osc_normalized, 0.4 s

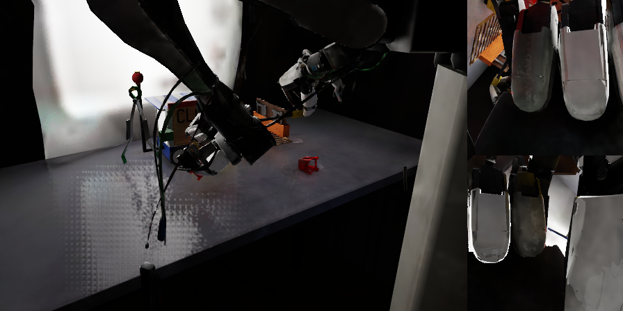R 431 -220 108, 15 10 -98, -98 17 -13, 14, tips 41 90 66, 42 50 71, 27 74 5, 41 73 -7, 56 69 -19. L 360 174 76, 29 -13 -95, 78 -55 31, 30, tips 34 -101 74, 36 -45 77, 19 -74 13, 33 -75 -2, 47 -74 -14. Camera -288 583 412, 73 -56 -38, -61 -79 0

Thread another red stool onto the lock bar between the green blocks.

[0.000, 0.000, 0.000, 0.000, 0.000, 0.000, 1.00, 0.000, 0.000, 0.000, 0.000, 0.000, 0.000, 0.000, 0.000, 0.000, 0.000, 0.000, 0.000, 0.000, 0.000, 0.000, 0.121, -0.099, 0.067, -0.454, 0.034, -0.058, 1.00, 0.000, 0.000, 0.000, 0.000, 0.000, 0.000, 0.000, 0.000, 0.000, 0.000, 0.000, 0.000, 0.000, 0.000, 0.000]
